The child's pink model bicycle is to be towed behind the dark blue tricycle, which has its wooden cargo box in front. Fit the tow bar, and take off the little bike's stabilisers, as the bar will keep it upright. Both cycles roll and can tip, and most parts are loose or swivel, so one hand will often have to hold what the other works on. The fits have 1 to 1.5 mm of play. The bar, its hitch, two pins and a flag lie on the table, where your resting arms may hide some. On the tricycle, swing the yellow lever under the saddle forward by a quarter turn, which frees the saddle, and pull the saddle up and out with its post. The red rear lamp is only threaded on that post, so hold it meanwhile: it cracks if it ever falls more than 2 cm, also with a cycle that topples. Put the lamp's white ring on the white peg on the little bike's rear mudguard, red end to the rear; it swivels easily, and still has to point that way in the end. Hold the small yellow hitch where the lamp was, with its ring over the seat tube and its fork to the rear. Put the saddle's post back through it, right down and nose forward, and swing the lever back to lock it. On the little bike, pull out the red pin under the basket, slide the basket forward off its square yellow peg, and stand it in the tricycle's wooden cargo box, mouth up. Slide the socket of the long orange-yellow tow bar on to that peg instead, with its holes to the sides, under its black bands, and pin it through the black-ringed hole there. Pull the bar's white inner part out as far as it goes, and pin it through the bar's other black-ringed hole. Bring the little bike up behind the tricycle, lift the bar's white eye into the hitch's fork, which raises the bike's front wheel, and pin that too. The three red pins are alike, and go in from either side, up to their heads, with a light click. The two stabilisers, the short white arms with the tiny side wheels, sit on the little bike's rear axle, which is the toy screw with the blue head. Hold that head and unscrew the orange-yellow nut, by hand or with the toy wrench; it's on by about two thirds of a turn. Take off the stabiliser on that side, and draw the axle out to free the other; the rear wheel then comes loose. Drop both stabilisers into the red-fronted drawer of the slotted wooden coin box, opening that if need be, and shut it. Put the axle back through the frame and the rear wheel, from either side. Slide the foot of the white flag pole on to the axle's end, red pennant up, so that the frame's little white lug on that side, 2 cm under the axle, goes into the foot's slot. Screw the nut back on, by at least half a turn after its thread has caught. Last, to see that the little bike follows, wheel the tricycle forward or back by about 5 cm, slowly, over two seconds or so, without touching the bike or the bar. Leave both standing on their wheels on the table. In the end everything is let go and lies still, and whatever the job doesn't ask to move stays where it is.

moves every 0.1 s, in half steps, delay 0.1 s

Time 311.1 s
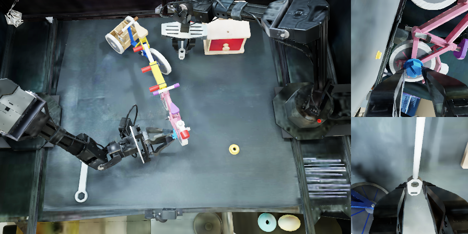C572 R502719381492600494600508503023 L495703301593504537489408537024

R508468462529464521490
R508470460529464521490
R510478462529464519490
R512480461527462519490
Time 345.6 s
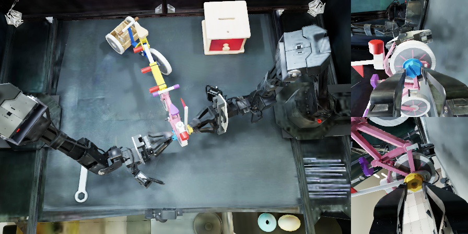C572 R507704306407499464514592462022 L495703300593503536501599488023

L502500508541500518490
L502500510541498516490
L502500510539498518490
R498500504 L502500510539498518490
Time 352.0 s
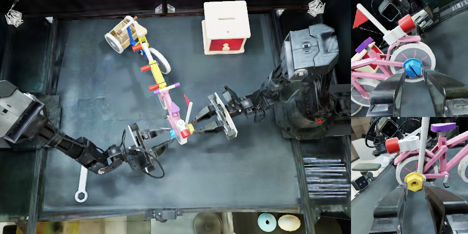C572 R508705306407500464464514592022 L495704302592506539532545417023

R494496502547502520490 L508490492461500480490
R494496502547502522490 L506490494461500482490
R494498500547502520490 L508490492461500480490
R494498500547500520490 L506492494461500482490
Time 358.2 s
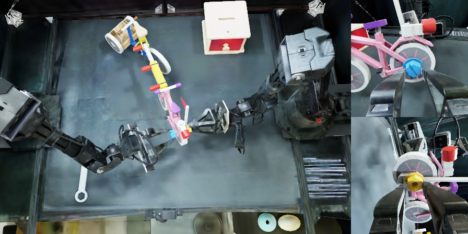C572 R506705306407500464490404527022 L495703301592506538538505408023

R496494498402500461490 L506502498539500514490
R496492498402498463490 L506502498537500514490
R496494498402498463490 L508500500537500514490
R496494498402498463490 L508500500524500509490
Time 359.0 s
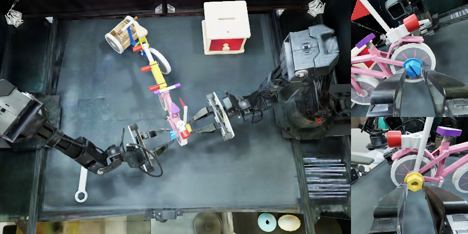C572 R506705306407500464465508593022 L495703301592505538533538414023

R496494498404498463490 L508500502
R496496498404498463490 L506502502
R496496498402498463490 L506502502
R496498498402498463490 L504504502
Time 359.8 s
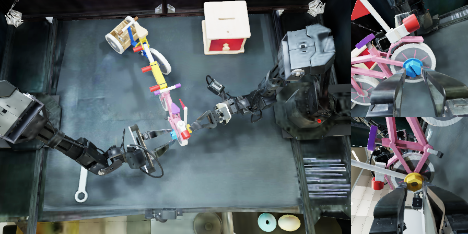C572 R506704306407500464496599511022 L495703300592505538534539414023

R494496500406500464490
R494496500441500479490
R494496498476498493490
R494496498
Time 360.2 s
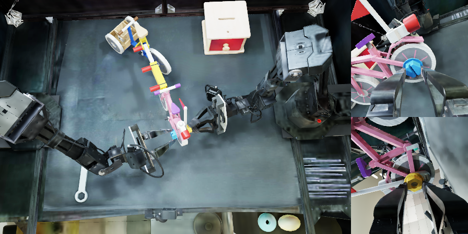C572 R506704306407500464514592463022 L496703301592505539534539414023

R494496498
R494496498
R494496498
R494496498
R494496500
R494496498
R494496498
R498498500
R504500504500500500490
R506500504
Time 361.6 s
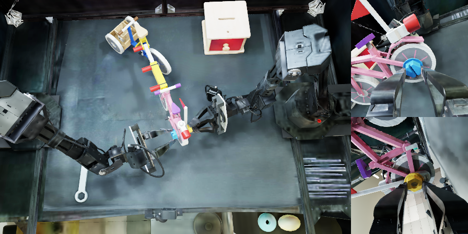C572 R506704306407500463515591462024 L496703301592505539534539414023

R504500502500502500519
R502502504 L498498494
R502502502 L498498492
R504504500 L498500492
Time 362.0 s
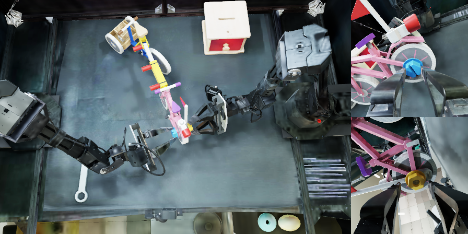C572 R506704306407499464514591462044 L496703302592505540535539415023

L498498492
L498498492
R504502500 L498500496
R502502500537498514500 L498500494
R502502500575498530500 L498500496
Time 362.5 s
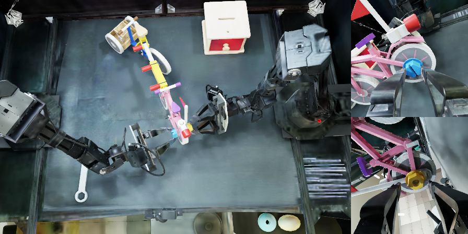C572 R507704306407499464513593465044 L496703302592505540535539415023

R500500500594500538500 L498500496
R500498504598502541500
R498494506598502541500
R500494504598500541500
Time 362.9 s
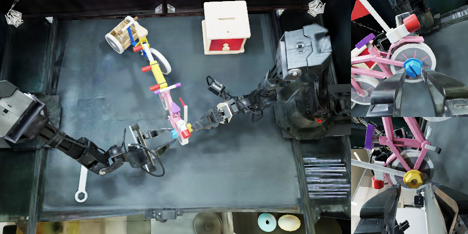C572 R507705306407500463491597523044 L496703301592505539535539415023

R500496502598500541500
R498494502600500541500
R500496500598500541500
R500494500598500541500
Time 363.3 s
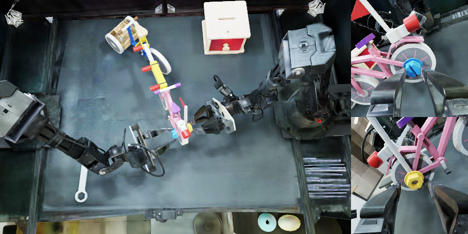C572 R507705306407500464471558576044 L496703301592505539535539415023

R500494498598500541500
R500494500598500541500
R498494498559500525500
R500496500522500509500
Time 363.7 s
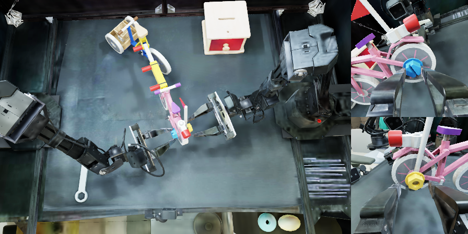C572 R507705306407500464464495593044 L496703301592505539535539415023

R500496500
hold
hold
R500496502
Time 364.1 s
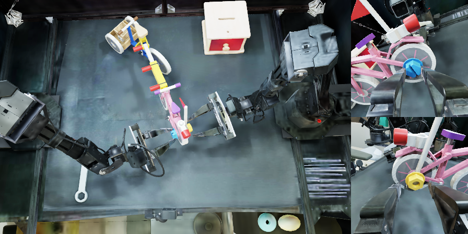C572 R507705306407500464464489593044 L496703301592505539534539415023

R500498500
hold
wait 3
R498500502498500498500
R494500502494500498500
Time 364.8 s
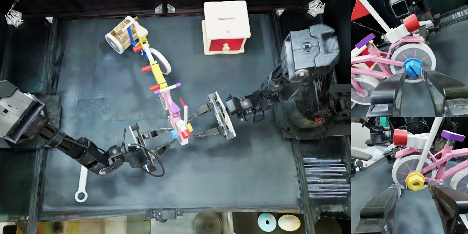C572 R507705306407500464464490593044 L496703301592505539534539415023

R496500502496500500460
R496500504498500500460
R496500504500500500471
R496502500500500500480
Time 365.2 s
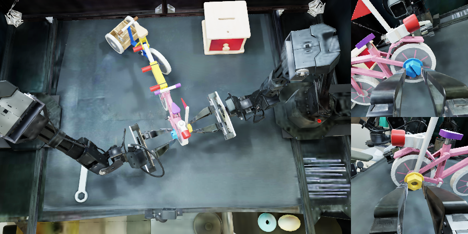C572 R507705306407500464464492593022 L496703301592505539534539414023

R496502500500500500480
R498500500500500500480
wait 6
R498500500463500486490
R498500500425500470490
R500500500406500462490
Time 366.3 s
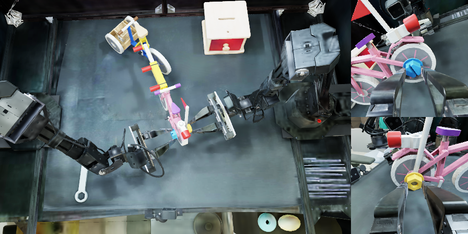C572 R507705306407501464464508593022 L496703301592505539534539414024

R498498500404500461490
R498500500402500461490
R500500500402500461490
R500500500500500500490
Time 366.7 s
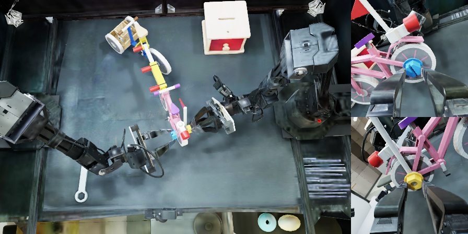C572 R507705306407501463474569567022 L496703300592505539534538414024

R500500500500500500490 L502500506
L502500504
R500498502488500495490
hold
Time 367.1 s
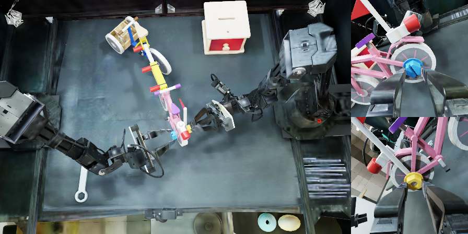C572 R506705306407500463476575562022 L495703301592505539534539414024

hold
hold
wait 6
R500500500500502500520
R500500500500502500520
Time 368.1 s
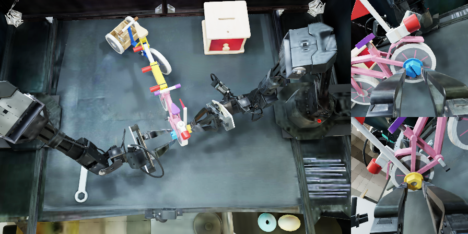C572 R506705306407501463476575561023 L496703301592505539534539414023

R500500498500500500516
R502500496 L498500494
L498500490
L498502490
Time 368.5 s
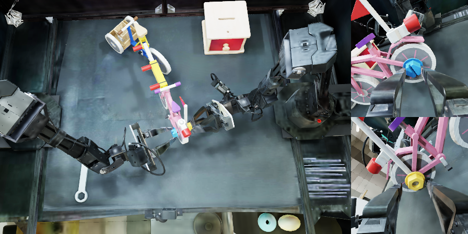C572 R506705306407501464476575561040 L496703302592505540535539415023

L498500490
R522500507 L498500492
R543500516 L498500494
R557482529506504500515 L498502496
R560464539512508499515 L498502496
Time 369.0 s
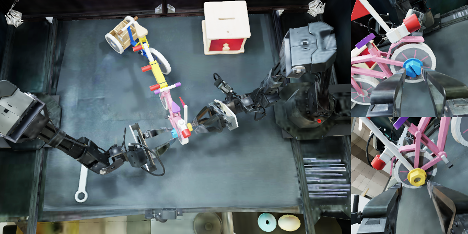C572 R510704307407500462474574562043 L496703302592505540535539415023

R543470530510506498508
R524464533516510499500
R512454537520512501500
R508442544524516503500
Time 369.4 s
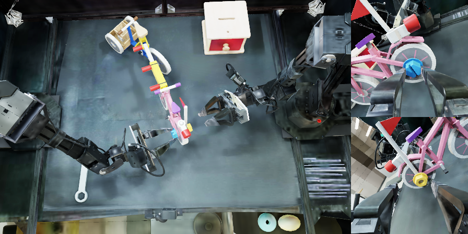C572 R516696312406500466475568569054 L496703301592505539535539415023

R498444552524518503500
R489446554522520501500
R483450555522520501500
R471448559520520499500
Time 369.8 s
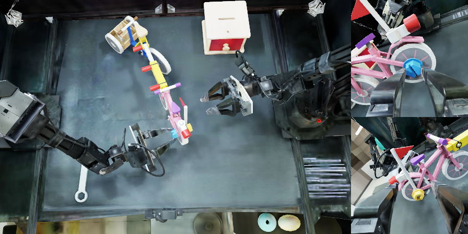C572 R516685319403502475480556580054 L496703301592505539535539415023

R463448564518522497500
R459448566518522495500
R470464549510516496500
R468466551510518494500 L506500502494498496490
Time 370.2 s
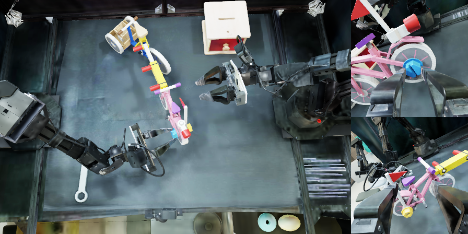C572 R511676327401505485489546588054 L496703301592505539535539415023

R459464556510520492500 L514500505486494489490
R451456568512524491500 L522500507481492485490
R464468550508516492500 L520502507486494489490
R461470554506518490500 L525502513488490491490
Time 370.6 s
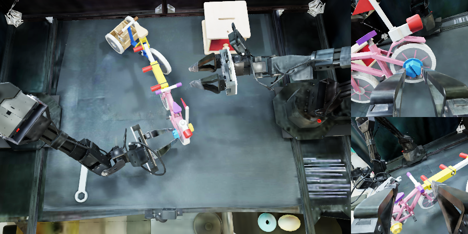C572 R505670335401510495500539592054 L497703301591503541538531413023

R455470562507520486500 L531502517490486492490
R447464572509524484500 L537502522488484491490
R444472577507526480500 L541500524488484491490
R442478579505528478500 L543502526488484491490
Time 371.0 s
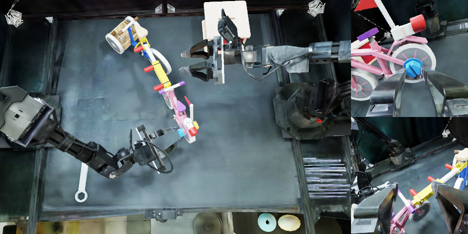C572 R498665343402519506512533594054 L502703303588501547545524414023

R449484572503524480500 L539504526490484492490
R449492572501524480500 L541502528490484492490
R444498573501526476500 L543502530492482494490
R455500566501524480500 L539500528492484494490
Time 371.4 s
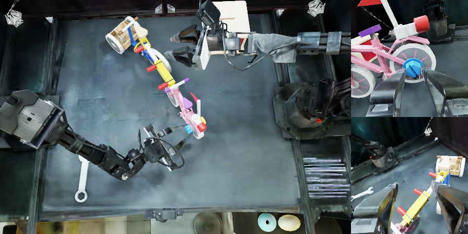C572 R489664355407531520529528592054 L508703306584500554553517417023

R455508562501524478500 L539504532492484494490
R451516564499524474500 L540508534490484494490
R461514552499520480500 L533506530494486494490
R462522548499518478500 L528516533496486496490
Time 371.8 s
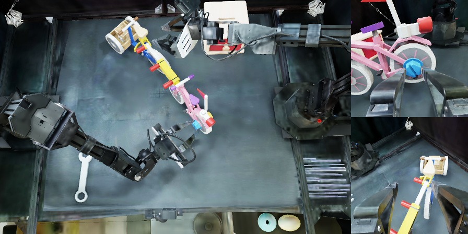C572 R483667365416544532545521587054 L514704309579500561561511421023

R460534548499520474500 L528528533498486498490
R468526539499516480500 L523522529498490498490
R473528531499516480500 L519524529500492500490
R475528527499516480500 L515524527500492498490
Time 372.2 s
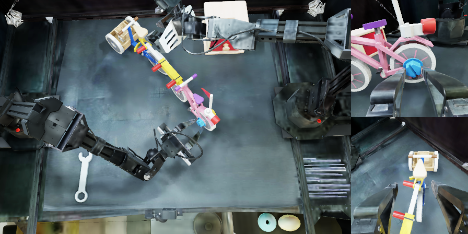C572 R478673372427556540555514582054 L517708312576500565565509425023

R477532527499516480500 L513526529500492498490
R483516519499510488500 L511516523500494498490
R487514517498510490500 L509512522
R487512515500510492500 L507510520
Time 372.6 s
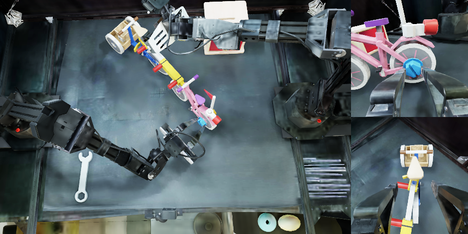C572 R475680375437564544562508578054 L518713314574500567567510426023

R487512511500508490500 L507512518
R488508509500506492500 L507510520500496498490
R489506512500506494500 L507506518
R489504512500506496500 L505504518
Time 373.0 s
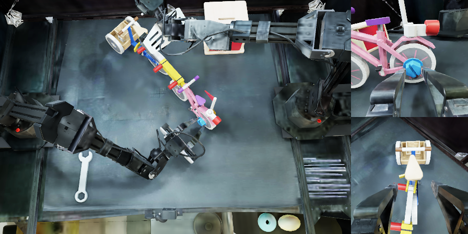C572 R474683377443569546565504576054 L518716315574501568567511427023

R490506510500506494500 L507506518
R490506510500506494500 L507506518
R492498508 L507504518
R494492506 L507500516
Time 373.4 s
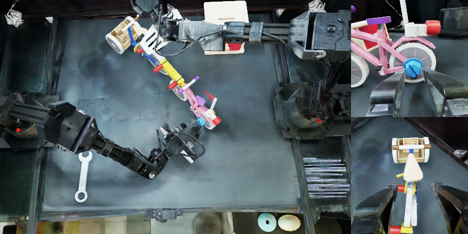C572 R473686378448571547567501574054 L518717315574500568567511427023

R494486506 L507498516
R494488504 L505500516
R494486504 L505500516
R494488504 L505500514
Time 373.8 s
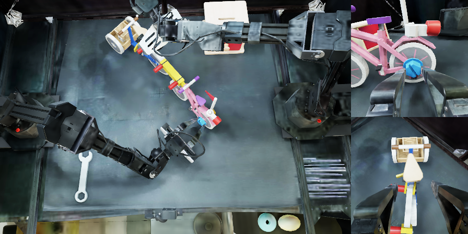C572 R473686378448572547568500574054 L518717316574500568567510427023

R496492504 L503498512
R498496502 L502500508
R498496502 L500500504
hold
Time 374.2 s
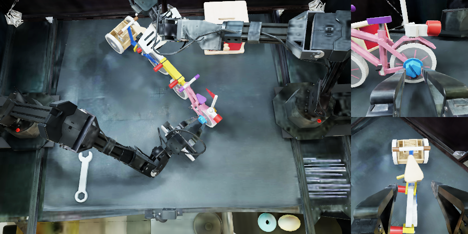C572 R473685378448571547568500574054 L519717317573500568568510427023

hold
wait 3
R494508506500486500500 L500500500500498500521
R487514511500472500500 L500500502500498500521
R483526521500478500500 L500500500500498500518
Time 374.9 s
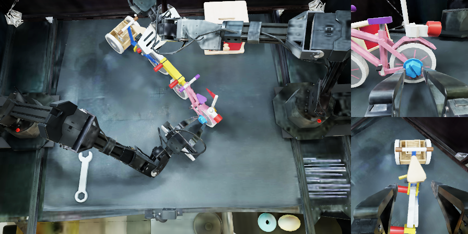C572 R471685377445571545563500578054 L519717317573499569568509428033

R484538533498492500500 L498502496
R493532526 L485504483
R495512516 L473502471
R500500510 L462494460
